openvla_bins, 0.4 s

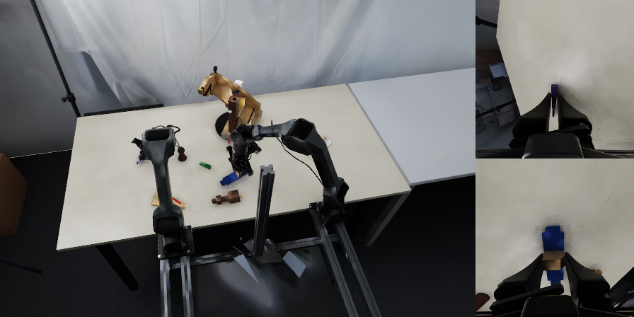R 5 52 1383, -3 65 76, 56 64 -52, 36. L -419 -11 1458, -65 32 69, 72 56 41, 9. Camera 1146, 0 -63 -78

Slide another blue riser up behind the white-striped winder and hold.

128 130 131 128 128 128 63 128 128 128 128 128 128 0
